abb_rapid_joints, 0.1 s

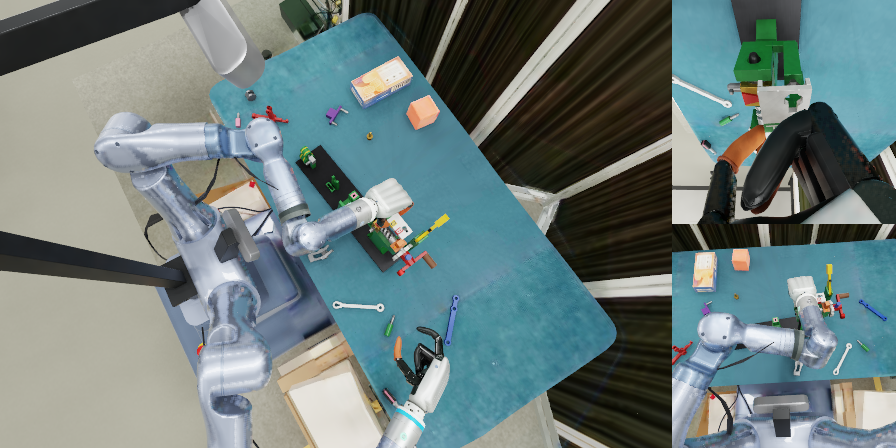R joints -28 -78 102 -91 146 50 -201, 302 -358 301, 10 100 0, 100 -10 0, 39, tips -39 91 118, -59 124 141, -43 77 79, -57 76 66, -73 78 56. L joints -111 -106 -51 -72 -29 93 74, 435 -108 208, 7 -49 -87, 99 12 1, 35, tips 14 92 122, 35 128 142, 30 83 80, 44 81 69, 59 84 56. Camera 197 -224 1051, 12 20 -97, 87 -50 0
T_ROB_R: MoveAbsJ [-28.4,-78.0,101.6,-91.4,145.9,49.9,-200.9], vmax, fine, tool0;
T_ROB_R: g_MoveTo 39.3;
T_ROB_R: Set_thumb [-38.7,90.7,118.3];
T_ROB_R: Set_index [-58.9,123.9,141.2];
T_ROB_R: Set_middle [-42.6,77.1,78.7];
T_ROB_R: Set_ring [-56.9,76.2,66.1];
T_ROB_R: Set_little [-72.6,78.1,56.4];
T_ROB_L: MoveAbsJ [-110.6,-105.8,-51.3,-71.6,-29.0,93.5,74.4], vmax, fine, tool0;
T_ROB_L: g_MoveTo 34.5;
T_ROB_L: Set_thumb [14.0,92.1,121.8];
T_ROB_L: Set_index [34.8,127.8,142.2];
T_ROB_L: Set_middle [30.0,83.4,79.7];
T_ROB_L: Set_ring [44.4,81.4,69.3];
T_ROB_L: Set_little [58.5,84.3,56.3];

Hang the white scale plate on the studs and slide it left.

T_ROB_R: g_MoveTo 42.1;
T_ROB_R: Set_thumb [-38.6,90.9,118.1];
T_ROB_R: Set_index [-58.9,123.5,141.1];
T_ROB_L: MoveAbsJ [-110.4,-106.4,-50.9,-71.1,-28.7,92.8,74.1], vmax, fine, tool0;
T_ROB_L: g_MoveTo 0.0;
T_ROB_L: Set_thumb [14.2,91.7,122.3];
T_ROB_L: Set_index [34.8,127.2,142.1];
